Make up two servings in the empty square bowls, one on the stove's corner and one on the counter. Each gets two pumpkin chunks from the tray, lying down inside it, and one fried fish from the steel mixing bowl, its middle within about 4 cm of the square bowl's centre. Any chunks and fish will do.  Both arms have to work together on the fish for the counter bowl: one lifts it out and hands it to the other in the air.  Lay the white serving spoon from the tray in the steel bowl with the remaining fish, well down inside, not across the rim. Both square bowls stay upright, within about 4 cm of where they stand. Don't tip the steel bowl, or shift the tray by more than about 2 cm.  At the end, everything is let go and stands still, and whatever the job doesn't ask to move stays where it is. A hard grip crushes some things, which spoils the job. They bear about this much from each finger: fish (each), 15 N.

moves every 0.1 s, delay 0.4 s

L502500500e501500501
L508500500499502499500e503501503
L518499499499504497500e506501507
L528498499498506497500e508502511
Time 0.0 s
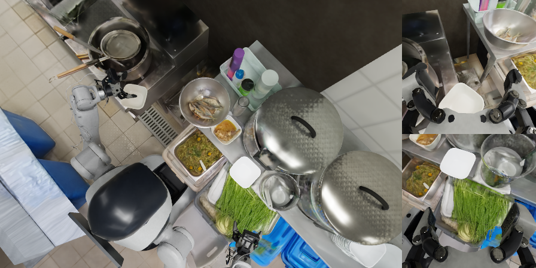C583 R558786178528556578594502465121e474787109 L414785349587531538541495409120e361803257

L537497498498508496500e511502515
L544495496498510495500e514502517
L551494493497511495500e517501520
L557492490497513496500e519500523
L562490486498515497500e521499526
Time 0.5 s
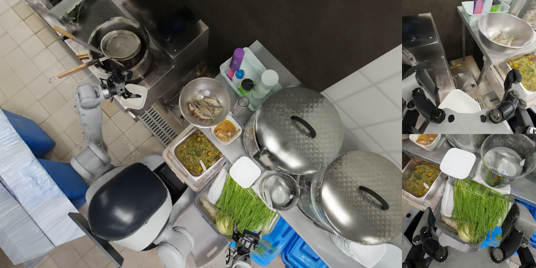C583 R558786178528556578594502465121e474787109 L422784349590529532535492407120e363803260

L566489482498516497500e522497527
L569488477498517498500e524495528
L569488472499517500500e525493529
L568488467501518502500e526490530
L566490463501518504500e527487531
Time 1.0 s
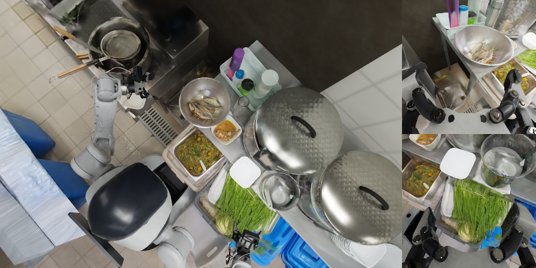C583 R558786178528556578594502465121e474787109 L450781344597524510513486402120e372803271

L562492460502518506500e527484531
L557496458504517507500e526481530
L551500458505516509500e525479529
L545505459506515511500e525476529
L539510463508514513500e524473528
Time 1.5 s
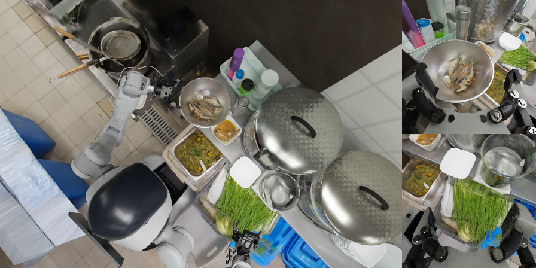C583 R558786178528556578594502465121e474787109 L480776331595525483486485402120e383799284

L533515469510512514500e523471526
L526520476511509514500e520470524
L519523483512507515500e518469522
L513526491513506516500e516468520
L508526500514504515500e515467518
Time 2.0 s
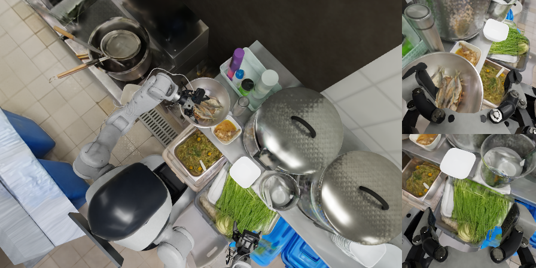C583 R558786178528556578594502465121e474787109 L506778310581543461462488408120e396788298

L503526509514501515500e512468516
L499525516514500514500e510469514
L496523523514499514500e509469512
L493520529514497513500e507471510
L490515532514496511500e504473509
